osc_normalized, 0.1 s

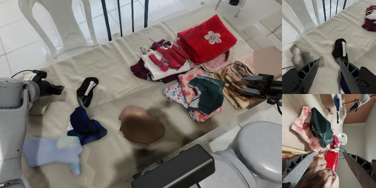R 180 -523 182, 72 54 -42, 35 25 91, 74. L 562 233 149, 41 -33 -85, -64 -77 0, 50. Camera 103 31 824, 35 -18 -92, -45 -89 0

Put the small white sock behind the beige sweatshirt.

[0.000, 0.000, 0.000, 0.000, 0.000, 0.000, -0.80, -0.024, -0.120, -0.078, 0.002, 0.009, -0.081, -0.21]
